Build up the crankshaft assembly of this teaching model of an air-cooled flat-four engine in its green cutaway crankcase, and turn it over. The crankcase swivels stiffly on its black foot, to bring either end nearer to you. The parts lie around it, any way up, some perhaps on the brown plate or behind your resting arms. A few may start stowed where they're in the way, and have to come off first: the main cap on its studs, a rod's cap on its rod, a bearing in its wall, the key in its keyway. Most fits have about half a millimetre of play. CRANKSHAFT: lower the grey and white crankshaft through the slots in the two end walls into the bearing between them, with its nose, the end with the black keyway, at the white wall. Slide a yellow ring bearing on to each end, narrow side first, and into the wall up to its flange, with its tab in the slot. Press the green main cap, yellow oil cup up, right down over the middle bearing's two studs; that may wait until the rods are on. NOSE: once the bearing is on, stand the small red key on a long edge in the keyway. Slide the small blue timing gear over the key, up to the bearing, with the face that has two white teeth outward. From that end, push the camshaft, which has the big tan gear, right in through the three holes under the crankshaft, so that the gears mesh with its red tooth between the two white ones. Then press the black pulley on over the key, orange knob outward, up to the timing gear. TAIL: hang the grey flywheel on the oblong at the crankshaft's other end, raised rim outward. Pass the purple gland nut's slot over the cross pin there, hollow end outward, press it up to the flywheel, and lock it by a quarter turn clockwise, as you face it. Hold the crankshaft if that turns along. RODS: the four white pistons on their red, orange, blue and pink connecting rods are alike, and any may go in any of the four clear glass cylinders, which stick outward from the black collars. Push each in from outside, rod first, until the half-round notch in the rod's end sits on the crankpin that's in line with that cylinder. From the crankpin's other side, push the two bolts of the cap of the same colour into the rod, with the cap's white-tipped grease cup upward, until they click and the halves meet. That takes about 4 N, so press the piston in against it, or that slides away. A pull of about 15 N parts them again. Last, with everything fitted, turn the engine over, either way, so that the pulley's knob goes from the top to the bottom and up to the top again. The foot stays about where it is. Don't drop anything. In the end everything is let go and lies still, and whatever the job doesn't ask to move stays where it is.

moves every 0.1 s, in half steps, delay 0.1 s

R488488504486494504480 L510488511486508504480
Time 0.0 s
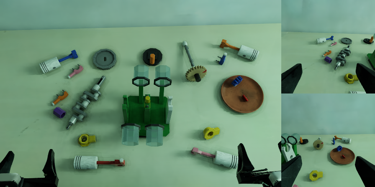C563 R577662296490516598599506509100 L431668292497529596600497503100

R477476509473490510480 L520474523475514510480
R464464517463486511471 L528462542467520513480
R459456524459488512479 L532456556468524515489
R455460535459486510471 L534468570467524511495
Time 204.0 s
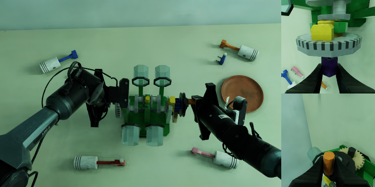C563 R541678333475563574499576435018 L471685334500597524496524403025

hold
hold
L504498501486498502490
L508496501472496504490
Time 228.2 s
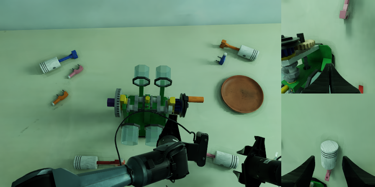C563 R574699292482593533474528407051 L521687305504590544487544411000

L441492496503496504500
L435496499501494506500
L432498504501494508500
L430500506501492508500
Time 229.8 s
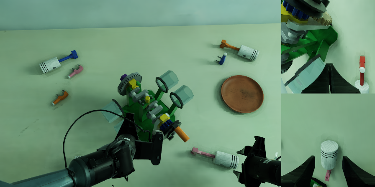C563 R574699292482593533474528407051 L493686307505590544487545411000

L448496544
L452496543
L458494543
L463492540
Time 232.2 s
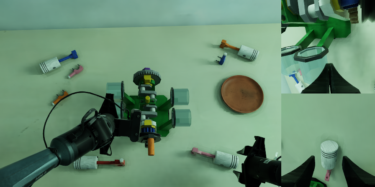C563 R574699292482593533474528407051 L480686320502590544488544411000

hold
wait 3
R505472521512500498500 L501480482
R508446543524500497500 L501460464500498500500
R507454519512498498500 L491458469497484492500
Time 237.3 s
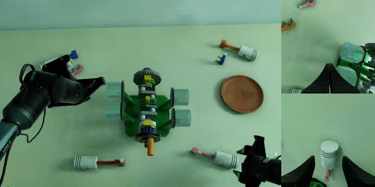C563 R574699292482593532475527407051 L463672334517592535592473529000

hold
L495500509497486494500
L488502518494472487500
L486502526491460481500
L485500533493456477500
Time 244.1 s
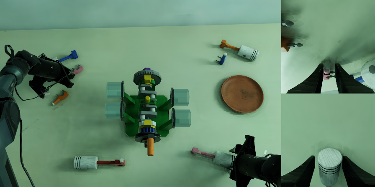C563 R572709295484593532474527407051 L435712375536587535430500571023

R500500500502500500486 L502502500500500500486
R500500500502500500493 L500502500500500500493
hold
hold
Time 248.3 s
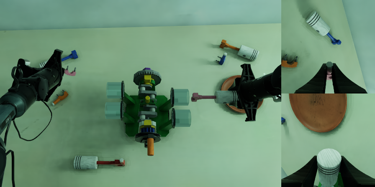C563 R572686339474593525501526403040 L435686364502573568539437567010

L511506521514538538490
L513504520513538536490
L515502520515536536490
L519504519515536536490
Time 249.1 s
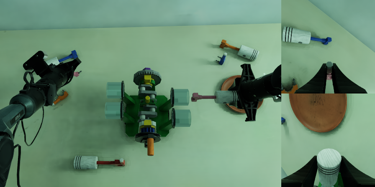C563 R572686339474593525501526403040 L439689369505565576582454534010

L525504517517536534490
L528504514517538536490
L530502512517538534490
L532504512517538534490
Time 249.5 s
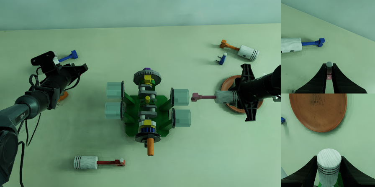C563 R572686339474593525501526403040 L443691370509561579594468514010

L534506511517538534490
L536508509519538534490
L537508507519538532490
L527504504515526522490
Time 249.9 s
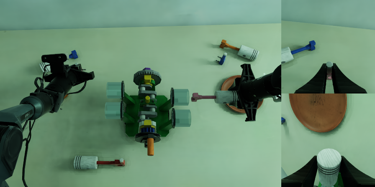C563 R572686339474593525501526403040 L447693372515556581599485493010

L521506503510518515490
L515510504510512511490
L513512504507510507490
L510512503507510507490
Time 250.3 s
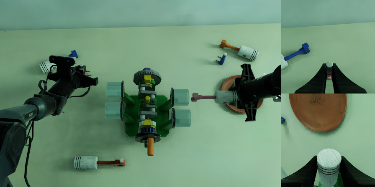C563 R572686339474593525501526403040 L450695372519554582598495481010

L510510503507508505490
L510510503507508507490
L511510505507508505490
L508504503505506503490
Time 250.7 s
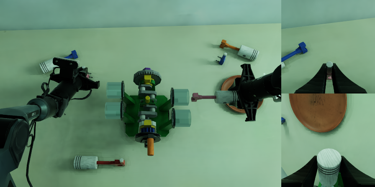C563 R572686339474593525501526403040 L451698372520553582597499477010

L505498503
L505494503
L505494503
L505494503
L505494503
L503494504
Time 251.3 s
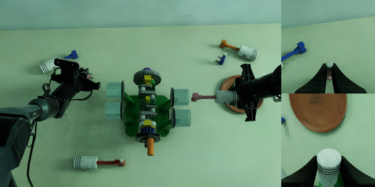C563 R572686339474593525501526403040 L452699372520553582597499476010

L502496502
hold
hold
hold
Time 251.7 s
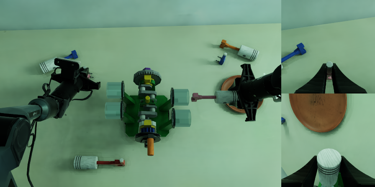C563 R572686339474593525501526403040 L452698372521552583597499476010

hold
L500506502
L500512502
L500516502502500498490
L500514502
L498510502
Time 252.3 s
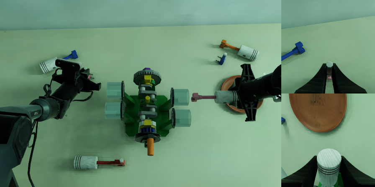C563 R572686339474593525501526403040 L452700372522552583597499475010

L498508500
L496506501
L496506499
L496506499
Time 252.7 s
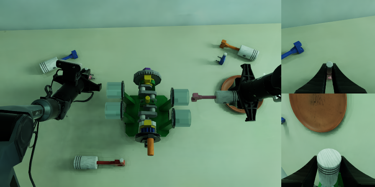C563 R572686339474593525501526403040 L453701372522551583597499475010

L496508499
L496510499
L494508499
L494508499
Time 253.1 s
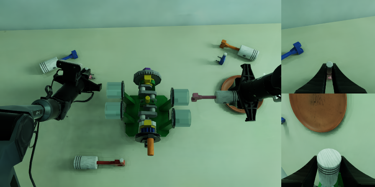C563 R572686339474593525501526403040 L453701372523550583597499474010

L493508497
L493508497
L493508497
L495508497
L496508499
L498506498
L498506498
L498506498
L498506498
L500500500500500500490
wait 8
L500500500500500500514
L500500500500500500511
L500500500500500500508
L500492502
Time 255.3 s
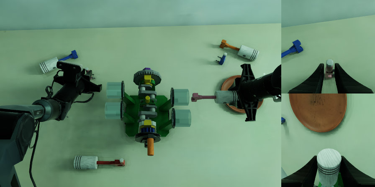C563 R572686339474593525501526403040 L453703372522551583597499474021

L500490502
L501490504
L496484488
L492476475
L486466460
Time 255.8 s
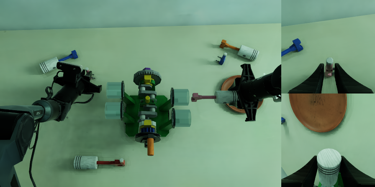C563 R572686339474593525501526403040 L453703371522552582597499474021

L483456452502500502500
L472454474494494511500
L464456499485490520500
L466462513473488522500
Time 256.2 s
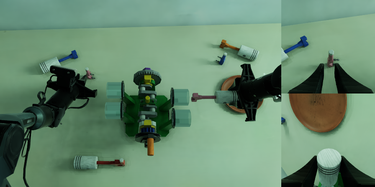C563 R572686339474593525501526403040 L449697364519555581597501477021

L468462519466488519500
L488462514462492514500
L505464507459498508500
L525470503460504502500
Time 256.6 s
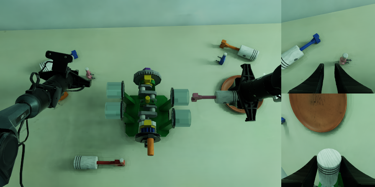C563 R572686339474593525501526403040 L443693367507572569598508482021

L536474499463510497500
L536480497471510496500
L530500500479508497500
L523512503488506498500
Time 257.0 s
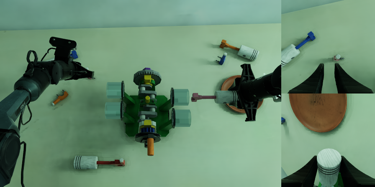C563 R572686339474593525501526403040 L447688367509583555598503478021

L521514507492506499500
L520512509494506499500
L520508511494504499500
L518508512496504499500
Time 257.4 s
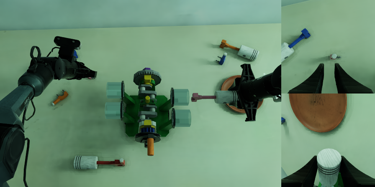C563 R572686339474593525501526403040 L449691368511586549597501477021

L516506510
L513502506
L511500506
L509496505
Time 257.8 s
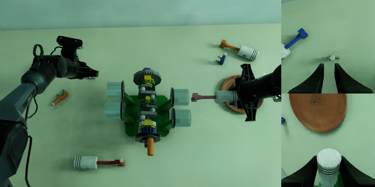C563 R572686339474593525501526403040 L450693368511587548597500476021

L509496505
L509496505
L509496505
L507496503
L504498501
hold
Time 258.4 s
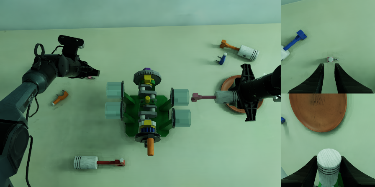C563 R572686339474593525501526403040 L451692369512587548597500475021

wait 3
L504514512500502500500
L509524519500504502500
L509528521
L509526519
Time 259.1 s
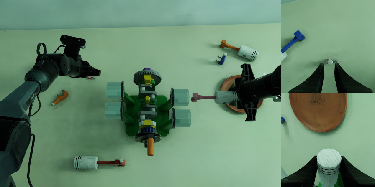C563 R572686339474593525501526403040 L452695370512587547597500474021

L505518520
L503512520
L501510518
L500506516
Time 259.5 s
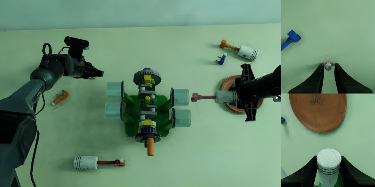C563 R572686339474593525501526403040 L453699372512588546596500473021

L500506516
L502508516
L502506514
L502502512
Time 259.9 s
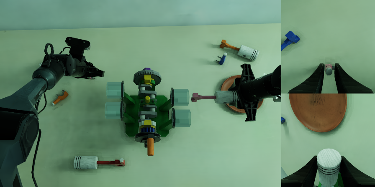C563 R572686339474593525501526403040 L454701373512588546596500473021

L499496510
L499494508
L499494508
L499494508
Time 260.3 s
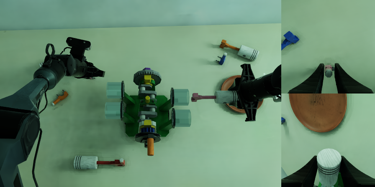C563 R572686339474593525501526403040 L454702374512588546596501473021

L499496506
L499496504502500500488
L498498502502500500488
L498498500500500500494
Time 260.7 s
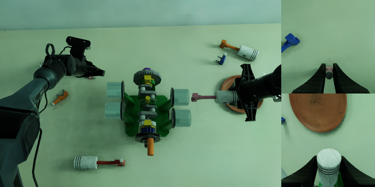C563 R572686339474593525501526403040 L454701375512587547596501473013

hold
hold
hold
L500500500500500500489
L500500500500500500489
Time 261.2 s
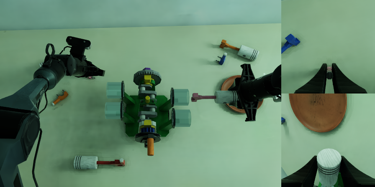C563 R572686339474593525501526403040 L454701375512587547596501473010

L500500498500500500490
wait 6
L502476500
L506452497
L520426485
L535406477500500498490
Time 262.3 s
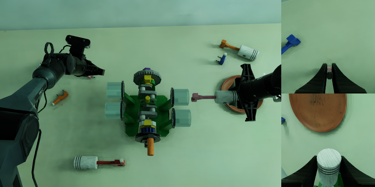C563 R572686339474593525501526403040 L454698374513587547596500473010

L551402462500498498490
L558404451499498496490
L558408441499496496490
L555414433500496498490
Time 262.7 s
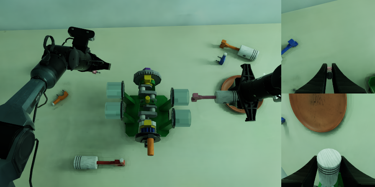C563 R572686339474593525501526403040 L463682369515586549597498474010

L554422426500494498490
L551428422498492498490
L555436419495490497490
L557440419493486497490
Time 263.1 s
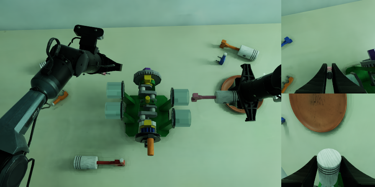C563 R572686339474593525501526403040 L473668359516585550597496477010

L560460429492484501490
L564474438492482503490
L556482455494482503490
L556494468494480503490
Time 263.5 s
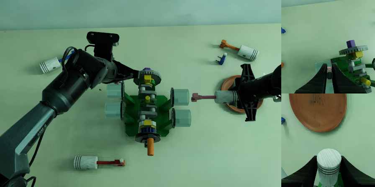C563 R572686339474593525501526403040 L485661347513587548599494484010

L553506476495480505490
L550516483495482507490
L540518486495484509490
L527522490497486507490
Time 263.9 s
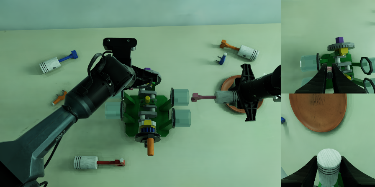C563 R572686339474593525501526403040 L495661343508588547600495493010

L517522493499490506490
L510522497499492506490
L508520497501494506490
L506520499501494506490
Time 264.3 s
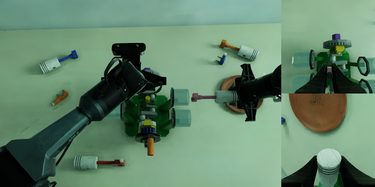C563 R572686339474593525501526403040 L499664341505589546600496497010

L504518499501494506490
L504520499501496504490
L506520497
L504516499
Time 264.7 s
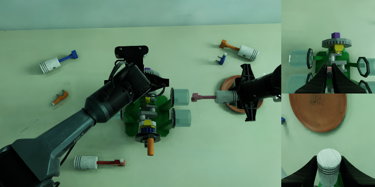C563 R572686339474593525501526403040 L500666341503589546600496500010

L502514502
L498510502
L498508502
L498508502
